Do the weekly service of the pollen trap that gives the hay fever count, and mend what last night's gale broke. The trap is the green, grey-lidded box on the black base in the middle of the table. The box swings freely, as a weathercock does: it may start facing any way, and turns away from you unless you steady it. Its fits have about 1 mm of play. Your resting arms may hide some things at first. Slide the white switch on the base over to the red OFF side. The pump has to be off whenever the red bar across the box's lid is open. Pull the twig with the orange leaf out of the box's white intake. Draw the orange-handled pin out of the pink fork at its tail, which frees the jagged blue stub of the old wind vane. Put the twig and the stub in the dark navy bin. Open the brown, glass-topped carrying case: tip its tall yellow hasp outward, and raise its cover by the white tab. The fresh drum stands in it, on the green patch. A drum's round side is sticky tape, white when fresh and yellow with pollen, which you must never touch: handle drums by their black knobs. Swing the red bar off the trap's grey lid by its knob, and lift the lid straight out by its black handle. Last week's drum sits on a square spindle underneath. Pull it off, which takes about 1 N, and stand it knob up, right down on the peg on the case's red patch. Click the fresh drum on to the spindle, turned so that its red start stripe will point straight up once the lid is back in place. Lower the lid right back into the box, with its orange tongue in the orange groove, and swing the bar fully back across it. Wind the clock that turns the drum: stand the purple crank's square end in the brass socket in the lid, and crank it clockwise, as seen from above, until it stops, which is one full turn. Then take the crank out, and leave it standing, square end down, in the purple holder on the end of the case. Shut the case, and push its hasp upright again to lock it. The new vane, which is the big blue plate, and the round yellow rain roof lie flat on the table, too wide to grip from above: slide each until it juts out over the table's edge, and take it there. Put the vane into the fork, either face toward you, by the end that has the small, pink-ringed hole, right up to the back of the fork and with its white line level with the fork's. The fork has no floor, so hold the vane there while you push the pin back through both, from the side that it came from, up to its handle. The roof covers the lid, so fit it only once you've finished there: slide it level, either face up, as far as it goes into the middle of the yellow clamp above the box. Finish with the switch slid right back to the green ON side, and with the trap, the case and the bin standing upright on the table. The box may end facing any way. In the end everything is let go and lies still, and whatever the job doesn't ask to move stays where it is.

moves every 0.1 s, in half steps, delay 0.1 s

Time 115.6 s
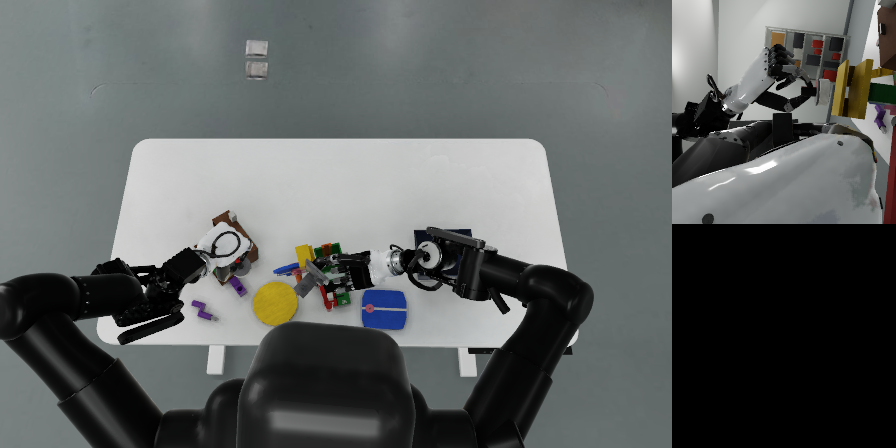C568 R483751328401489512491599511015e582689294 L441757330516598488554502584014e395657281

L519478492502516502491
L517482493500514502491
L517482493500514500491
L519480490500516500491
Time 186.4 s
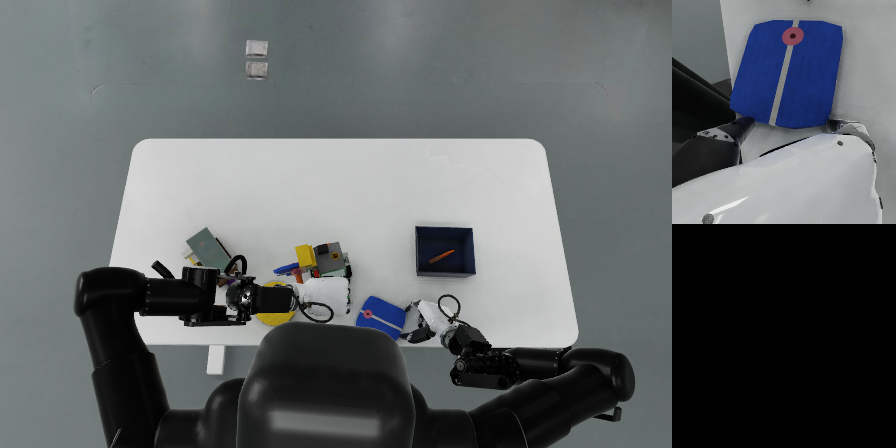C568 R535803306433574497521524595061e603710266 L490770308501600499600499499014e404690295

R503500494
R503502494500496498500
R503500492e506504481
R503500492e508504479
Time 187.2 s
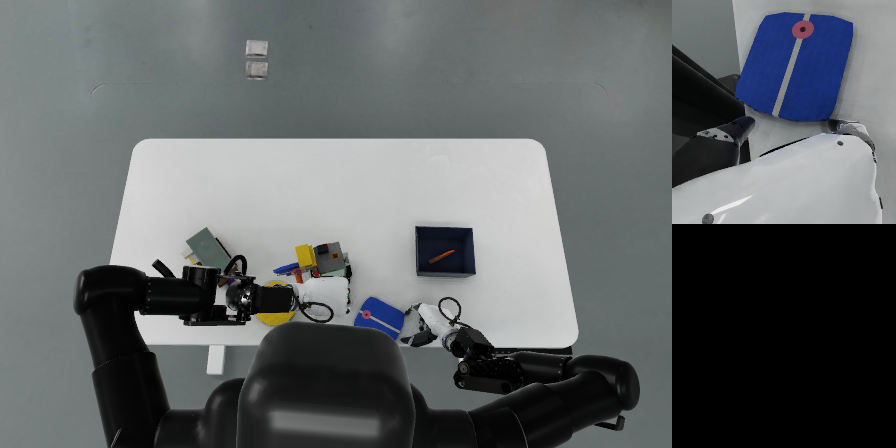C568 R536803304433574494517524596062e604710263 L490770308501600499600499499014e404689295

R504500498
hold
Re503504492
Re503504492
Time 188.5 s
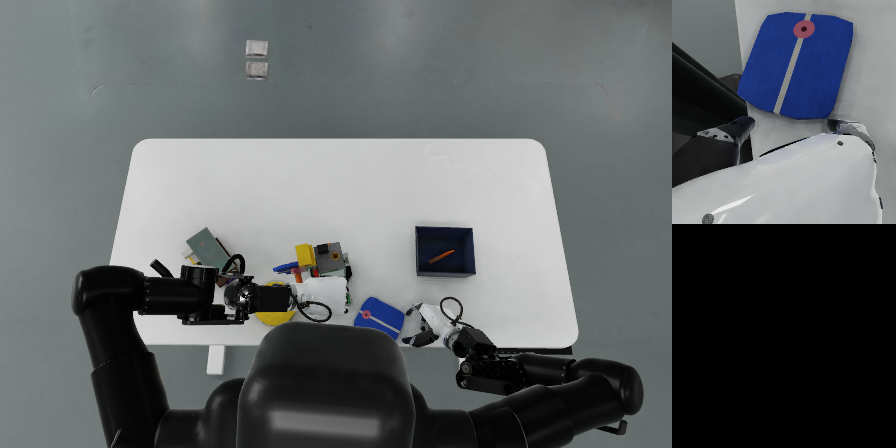C568 R536803303433574493517524595061e605710261 L490770308501600499600499499014e404689295

hold
hold
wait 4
R502494504500496494500 L493500507
R502488506497492490500 L485500513500498500491
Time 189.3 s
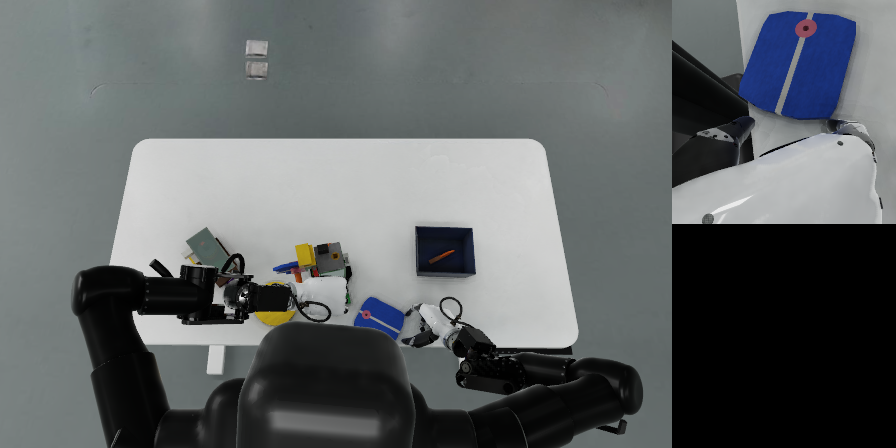C568 R536803303434575492516525595061e605710262 L489770308501600498600499498014e403688295

R493490515500494494500 L480500522
R488496521 L478500528
R487500517 L482500526
R485502511 L484500527
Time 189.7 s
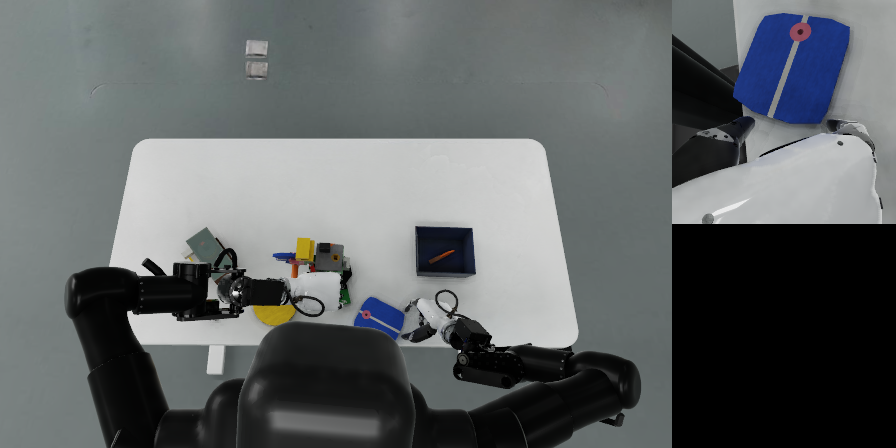C568 R535802306437577489514525596061e604709264 L486770311501600497600499498014e401688294

R481506510 L482500530
R481504508 L484500527
R488502499 L486500529
R493502489500496500500 L489500533
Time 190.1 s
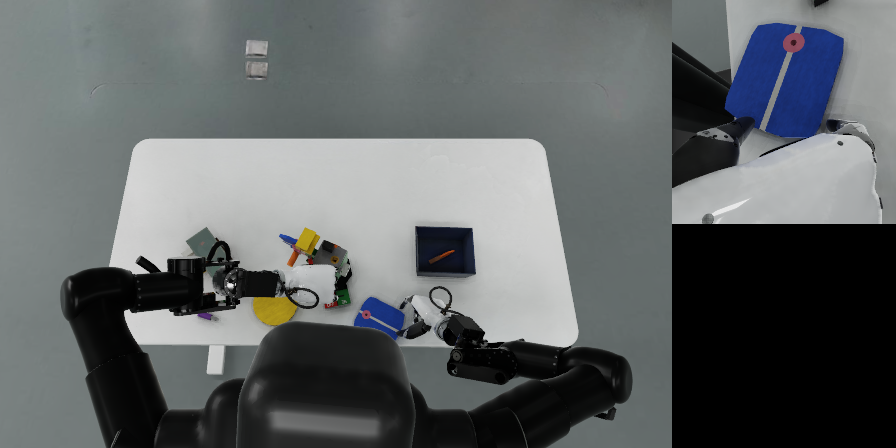C568 R533802308437577490515525596061e602711266 L483770315501600497600499498014e401687293

R495502484 L490500529
R496502480498492500500 L492502527
R500500478498490500500 L494502527
R502500480500490500500 L494500529
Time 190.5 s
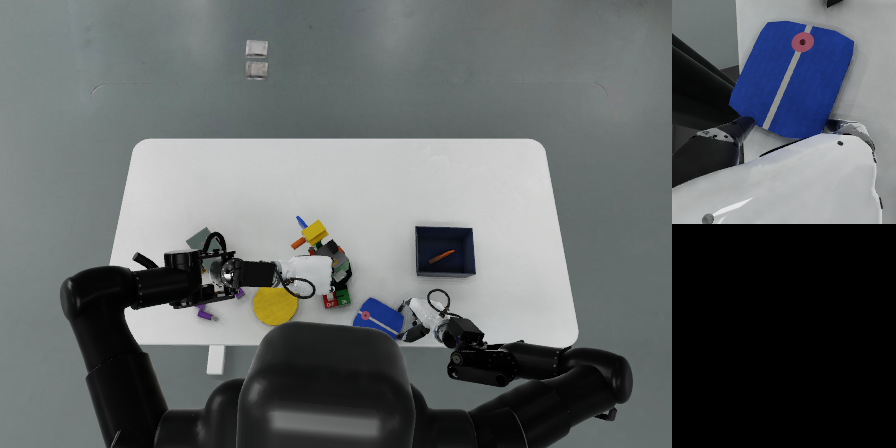C568 R532802305438577487510525596061e603711266 L482770320501600498600499499014e401687293

R500500480500488500500 L496500524
R500500476498488500500e502486506 L496502522
R500500478498488500500e500486506 L498502520
R499498490500492500500 L499502514
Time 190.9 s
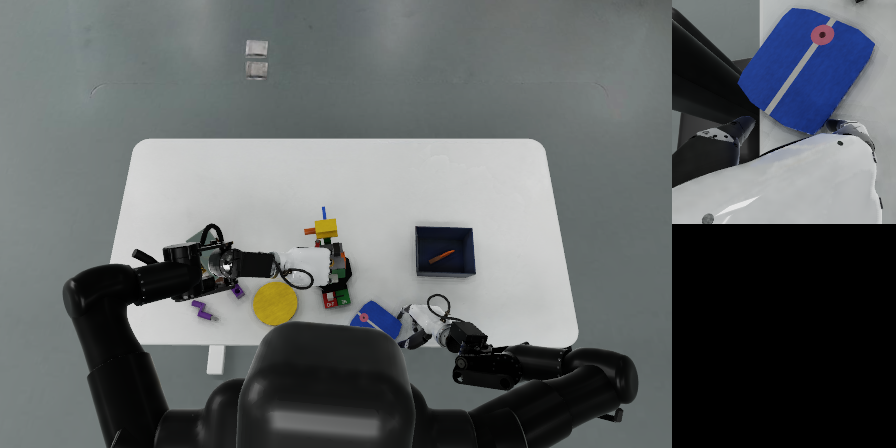C568 R532803301439577481502526597061e603709265 L481770325501600498600499499014e402687294

R499500490502494500500 L499502510
R499500486500492500500 L497502508
R499500484498492500500 L495502508
R499498486500492500500 L497502508
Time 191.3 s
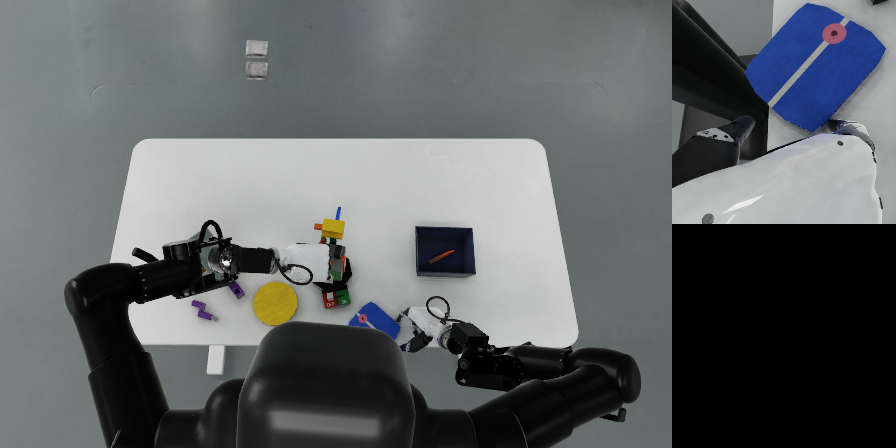C568 R532802299440577478497525597061e604708265 L480770327501600498600499499014e402688294

R497498488500494500500 L497502508
R497500488500494500500 L499502506
R497500490500494500500 L500502504
R497500490500494500500 L502502504
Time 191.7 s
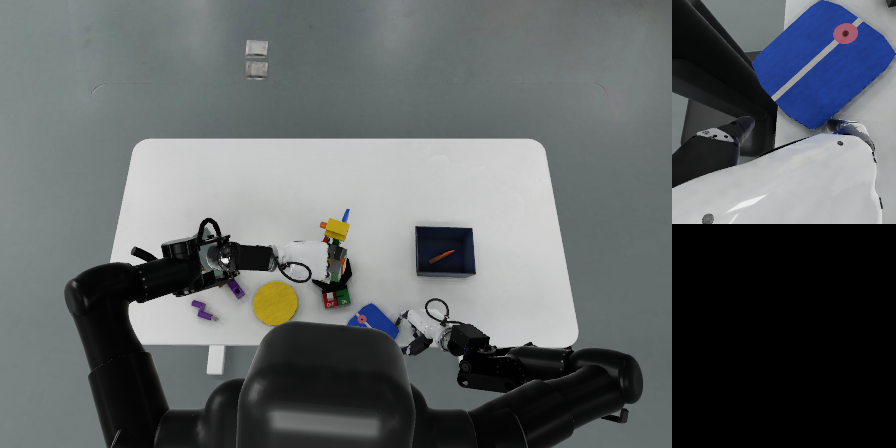C568 R532802297441577476493525597061e604707265 L479770328501600498600499499014e402688294

R497500490 L502502504
R497500490500496500500 L502502504
R497500490498494500500 L502502504
R497500490 L502502504
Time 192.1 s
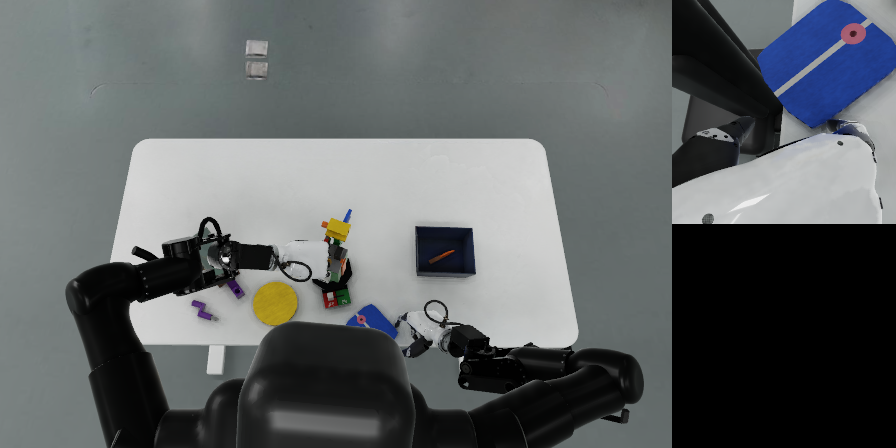C568 R531802295442577474490525596061e604707265 L480770328501600498600499499014e402688294

R500500494500496500500 L502502504
R499500492
R497500492500496500500 L500502502
R497500492500494500500 L500502500
